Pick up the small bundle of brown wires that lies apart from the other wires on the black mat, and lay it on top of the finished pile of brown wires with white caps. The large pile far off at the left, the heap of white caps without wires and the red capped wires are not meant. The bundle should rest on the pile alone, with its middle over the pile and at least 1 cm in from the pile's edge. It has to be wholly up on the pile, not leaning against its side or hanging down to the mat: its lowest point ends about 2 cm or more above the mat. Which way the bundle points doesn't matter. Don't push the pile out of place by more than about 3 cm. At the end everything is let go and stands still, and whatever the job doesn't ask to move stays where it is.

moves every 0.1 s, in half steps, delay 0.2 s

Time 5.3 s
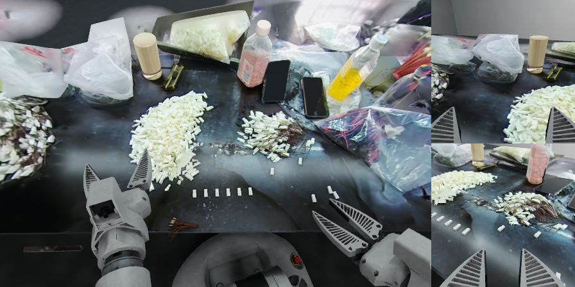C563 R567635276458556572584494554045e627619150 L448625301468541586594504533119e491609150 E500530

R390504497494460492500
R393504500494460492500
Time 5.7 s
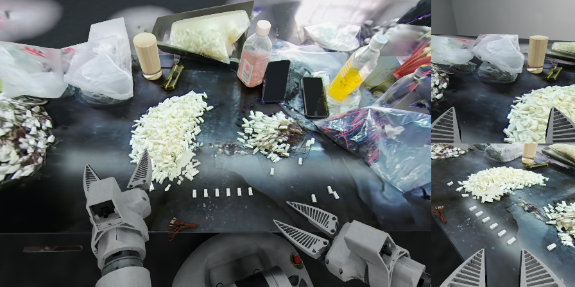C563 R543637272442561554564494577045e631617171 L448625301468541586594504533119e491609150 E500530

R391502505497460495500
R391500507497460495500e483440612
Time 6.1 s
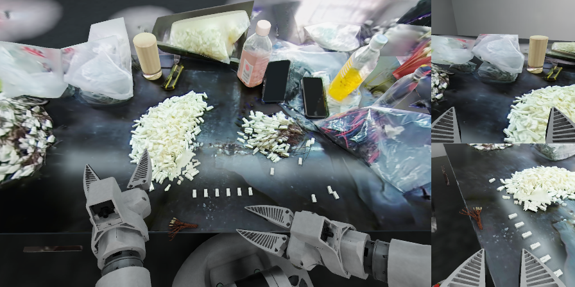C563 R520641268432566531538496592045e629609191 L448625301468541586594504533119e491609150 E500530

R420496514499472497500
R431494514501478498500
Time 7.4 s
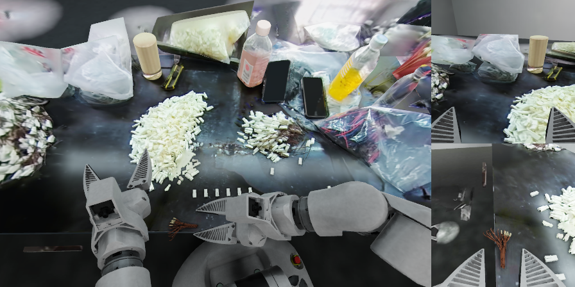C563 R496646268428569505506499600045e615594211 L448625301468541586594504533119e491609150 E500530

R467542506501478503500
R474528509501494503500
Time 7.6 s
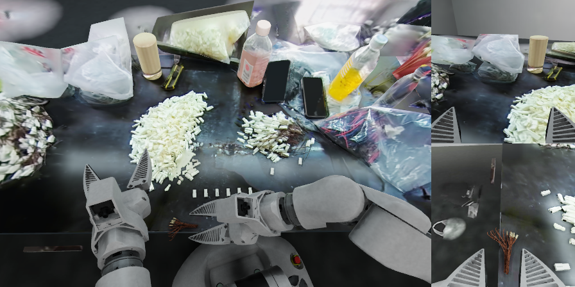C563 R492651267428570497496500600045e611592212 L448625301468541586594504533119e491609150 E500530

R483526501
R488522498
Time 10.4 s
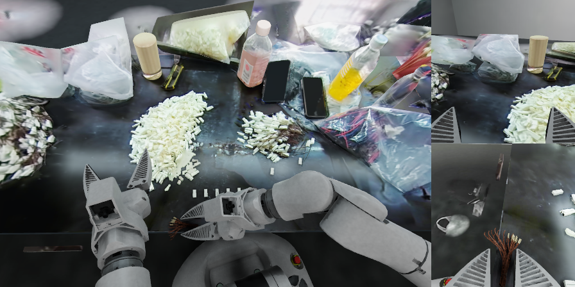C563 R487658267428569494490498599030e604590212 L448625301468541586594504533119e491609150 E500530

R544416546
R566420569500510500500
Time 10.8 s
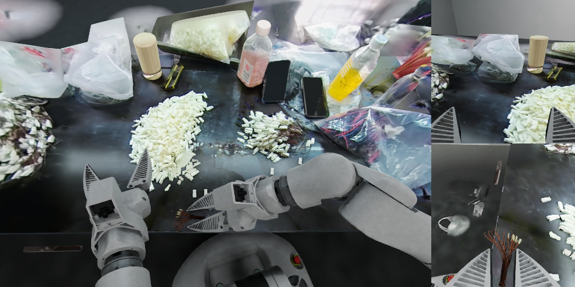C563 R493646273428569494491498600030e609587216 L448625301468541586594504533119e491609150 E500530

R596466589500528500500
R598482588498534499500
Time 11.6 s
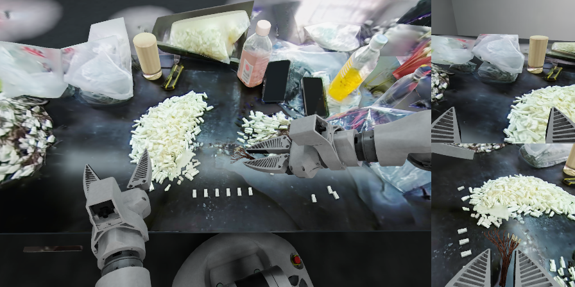C563 R529633309432569525532497595029e625585219 L448625301468541586594504533119e491609150 E500530

R597518583497520501500
R591518583498512499500
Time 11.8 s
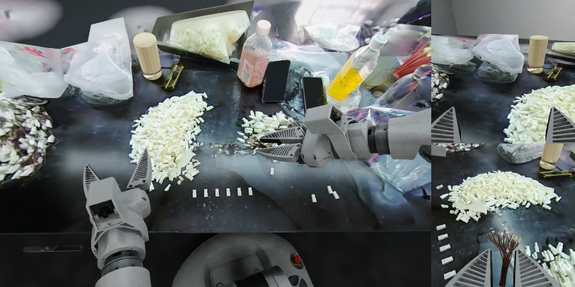C563 R538634318435569531541497591029e627584219 L448625301468541586594504533119e491609150 E500530

R586514586
R567516572
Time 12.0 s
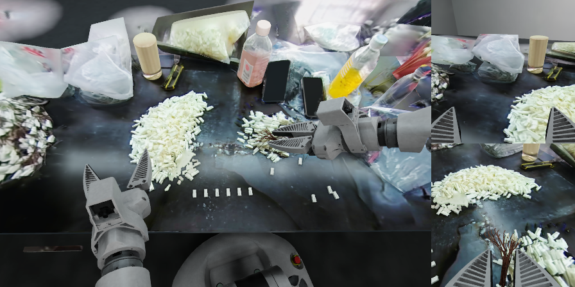C563 R548637325436569534546499589029e627582220 L448625301468541586594504533119e491609150 E500530

R553516559
R530518539
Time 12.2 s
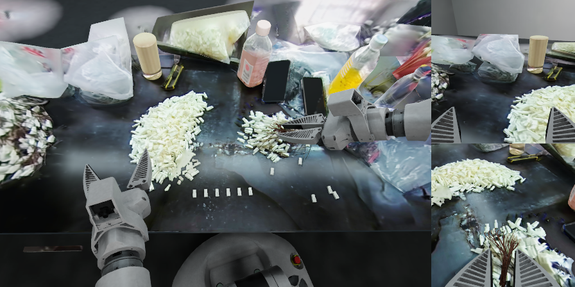C563 R557640333438570535548499588029e624578223 L448625301468541586594504533119e491609150 E500530

R513512525
R498508514e460476506
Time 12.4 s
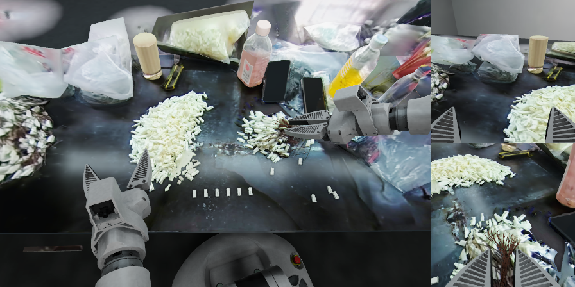C563 R562643338438570535548499588029e618573226 L448625301468541586594504533119e491609150 E500530

R498514508
R498508506
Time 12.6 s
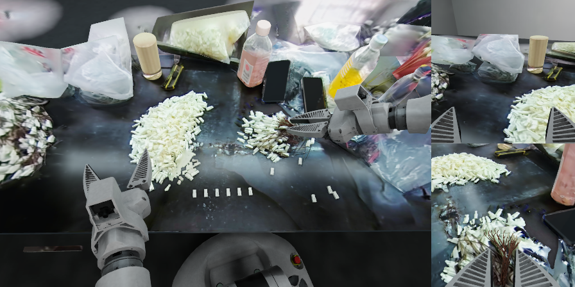C563 R563645340438569536549498587029e613569227 L448625301468541586594504533119e491609150 E500530

R499506502
R499504502
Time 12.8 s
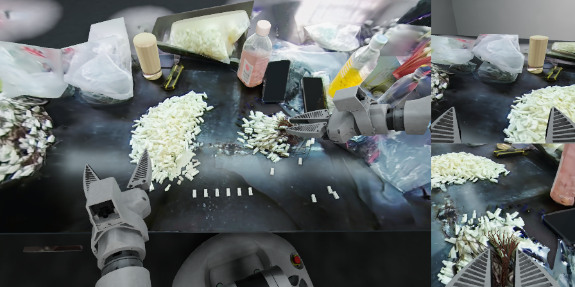C563 R563645340438569537549497587029e611568227 L448625301468541586594504533119e491609150 E500530

R499504502
hold
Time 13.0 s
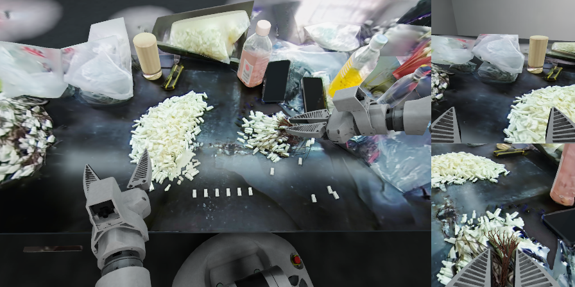C563 R563645340438569537549497587029e611568227 L448625301468541586594504533119e491609150 E500530

hold
R500502500500500500522
R500502500500500500522
R500500500500500500514
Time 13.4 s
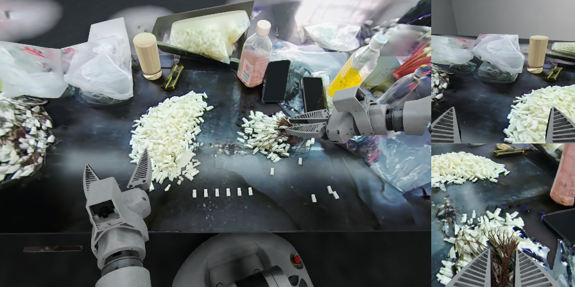C563 R563646340438569537549497587033e611568227 L448625301468541586594504533119e491609150 E500530

hold
hold
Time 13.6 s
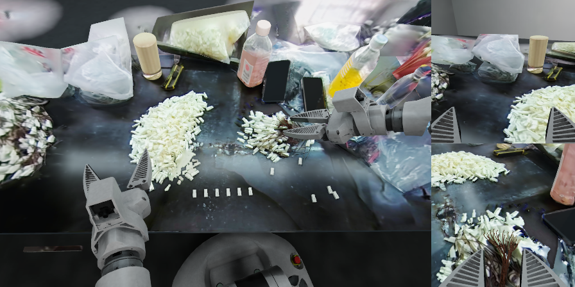C563 R563646340438569537549497587049e611568227 L448625301468541586594504533119e491609150 E500530

hold
hold
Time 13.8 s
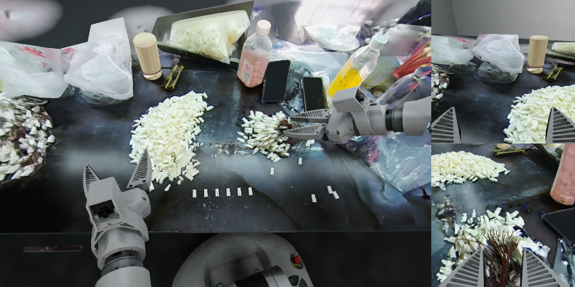C563 R563646340438569537549497587049e611568227 L448625301468541586594504533119e491609150 E500530

R508484496
R511474497
R516472497
R529452488e615560474
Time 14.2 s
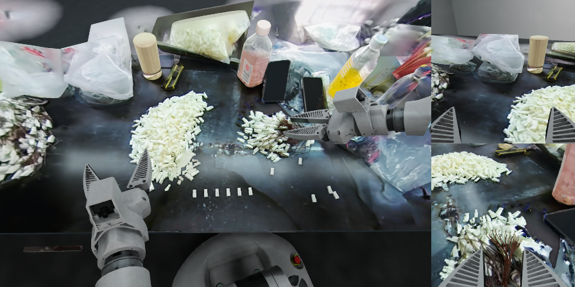C563 R563645339437569536548498588049e612569227 L448625301468541586594504533119e491609150 E500530

R550442470e620548473
R551450472e586520481
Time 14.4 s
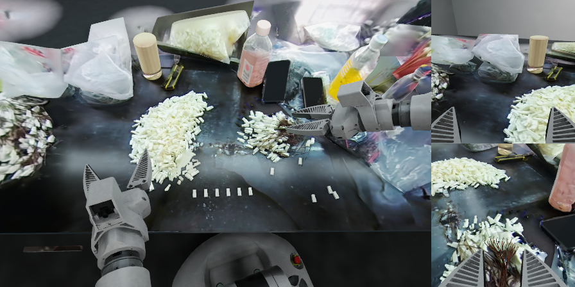C563 R563640340437568537548497588049e618571227 L448625301468541586594504533119e491609150 E500530

R535468482
R516488490
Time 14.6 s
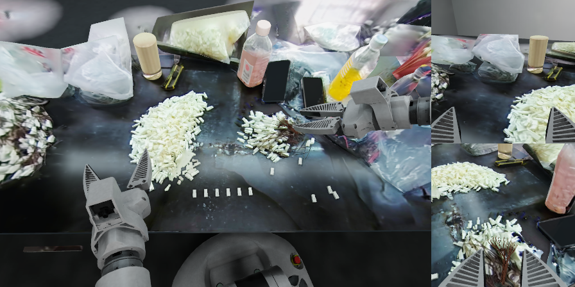C563 R567634337437568537548496587049e628575224 L448625301468541586594504533119e491609150 E500530

R508496496
hold
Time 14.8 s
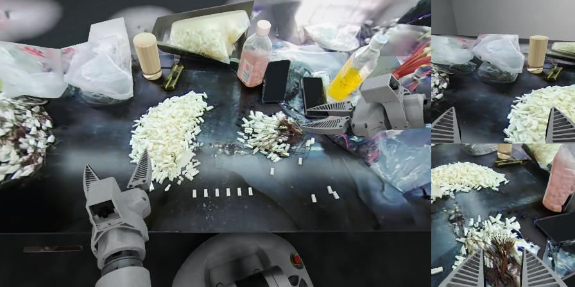C563 R570631336438569537549496587049e632575223 L448625301468541586594504533119e491609150 E500530

hold
hold
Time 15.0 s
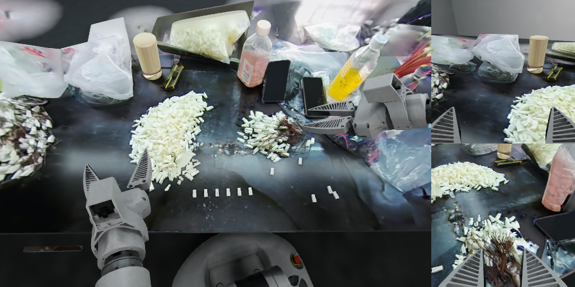C563 R571631336438569537549496587049e633575223 L448625301468541586594504533119e491609150 E500530

hold
hold
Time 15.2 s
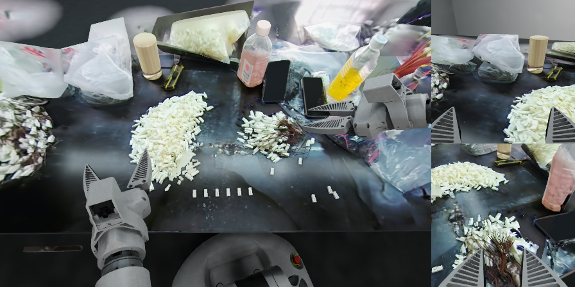C563 R571631336438569537549496587049e633575223 L448625301468541586594504533119e491609150 E500530

hold
hold
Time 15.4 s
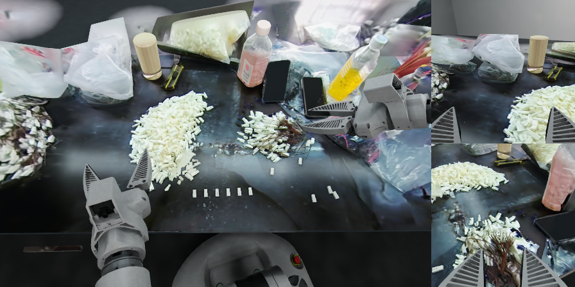C563 R571631336438569537549497587049e633575223 L448625301468541586594504533119e491609150 E500530

hold
hold
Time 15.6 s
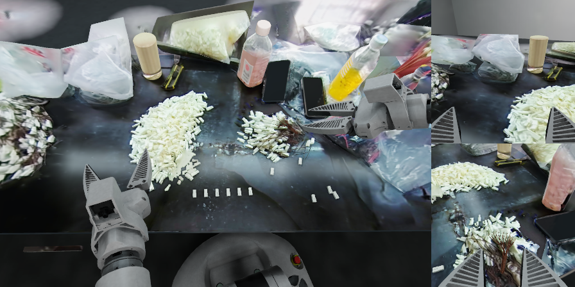C563 R571631336438569537549497587049e633575223 L448625301468541586594504533119e491609150 E500530

hold
hold
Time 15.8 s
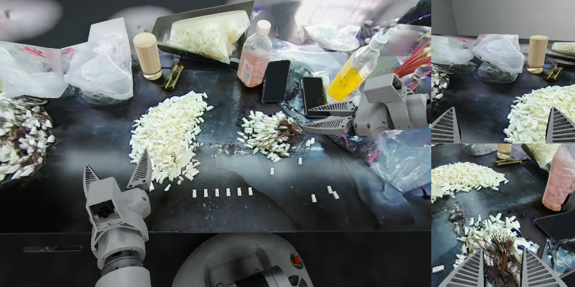C563 R571631336438569537549497587049e633575223 L448625301468541586594504533119e491609150 E500530

hold
hold
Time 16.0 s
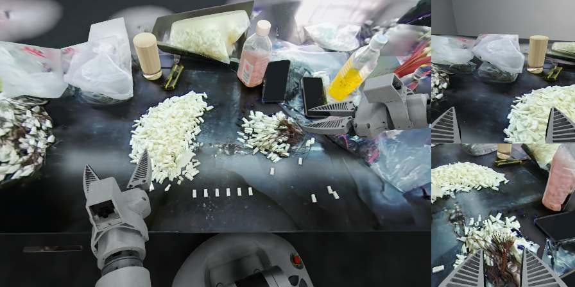C563 R571631336438569537549497587049e633575223 L448625301468541586594504533119e491609150 E500530

done
